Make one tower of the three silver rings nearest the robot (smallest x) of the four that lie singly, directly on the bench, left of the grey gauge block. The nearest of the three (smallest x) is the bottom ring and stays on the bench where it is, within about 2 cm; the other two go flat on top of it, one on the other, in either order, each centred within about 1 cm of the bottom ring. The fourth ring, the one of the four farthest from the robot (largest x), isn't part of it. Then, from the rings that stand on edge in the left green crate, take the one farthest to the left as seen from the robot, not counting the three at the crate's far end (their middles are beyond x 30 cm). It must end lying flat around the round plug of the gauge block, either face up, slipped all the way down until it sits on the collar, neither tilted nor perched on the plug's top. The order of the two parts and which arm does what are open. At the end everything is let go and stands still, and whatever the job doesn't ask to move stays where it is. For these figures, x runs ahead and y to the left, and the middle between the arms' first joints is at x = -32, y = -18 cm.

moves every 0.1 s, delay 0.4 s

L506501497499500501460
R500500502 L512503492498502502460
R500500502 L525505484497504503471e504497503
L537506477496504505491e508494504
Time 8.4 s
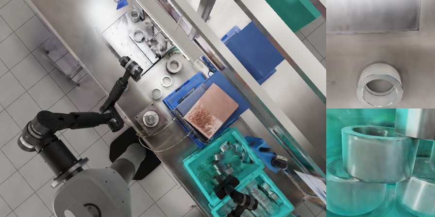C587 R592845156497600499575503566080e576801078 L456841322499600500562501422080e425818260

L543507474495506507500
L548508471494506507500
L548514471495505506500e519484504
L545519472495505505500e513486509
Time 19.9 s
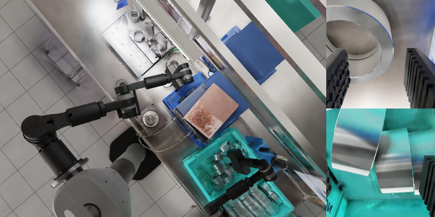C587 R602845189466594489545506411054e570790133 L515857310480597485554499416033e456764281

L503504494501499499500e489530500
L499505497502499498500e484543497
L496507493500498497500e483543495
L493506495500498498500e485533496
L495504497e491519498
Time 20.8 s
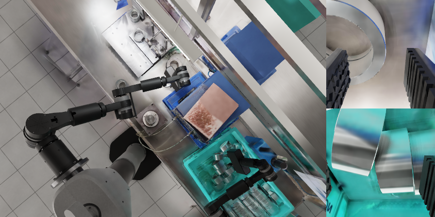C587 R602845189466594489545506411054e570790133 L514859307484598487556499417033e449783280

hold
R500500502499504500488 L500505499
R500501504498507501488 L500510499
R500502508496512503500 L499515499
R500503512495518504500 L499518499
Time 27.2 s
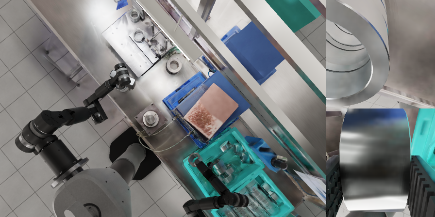C587 R549812196459579545554561442035e540821124 L442843301489597479592501460079e401827272

R456502537519499520490 L529476473500527497500
R455501539518500519490e451508496 L528478473500528497500
R453500541517500517490e457506493 L527477473500528496500
R453502539513499513490 L527477473500527495500e519484507
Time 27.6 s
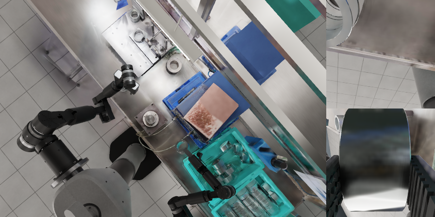C587 R534812210442552563536585462035e521828125 L449829294483596479578500437079e414821274

R454501540510499512490 L527478472501527495500e517483511
R461498536508499509490e483498500 L525478475502527495500
R468498530506499507490e496501494 L526477474501527494500
R478503517504499503490 L527477473502527493500e518476514
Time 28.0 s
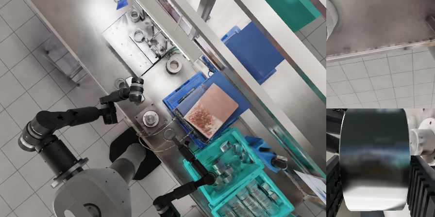C587 R513812229433515573510599489035e500830125 L462818280480597487539496408079e425814273

R487501511502500502490 L527478473502527493500e516472521
R493499505e512504491 L529480472503525494500
R497499501e521507485 L534482466502522495500
R499504498 L533490466501514497500e522470504
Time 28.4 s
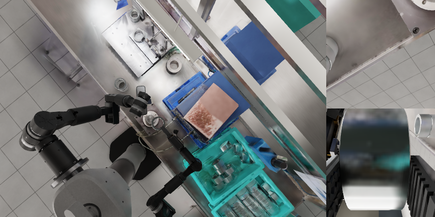C587 R500812242432500573500600500035e494830125 L474809268486599496498495400079e434806276

L529496469501506499500e518473505
Re514503492 L518499483
Re517504490 L511500489
R499502499 L505500494
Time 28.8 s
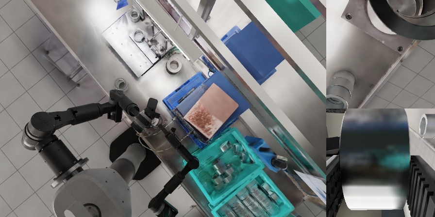C587 R499812243432499574499600501035e496831122 L486803256492600501469498405079e441797279

L501500498e501495505
Le500495506
L500500502
hold
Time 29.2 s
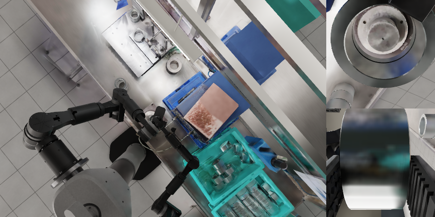C587 R499812243432499574499600500035e500832120 L493803249493600502465499406079e446790279

hold
L501505498
L502511496
L501512497
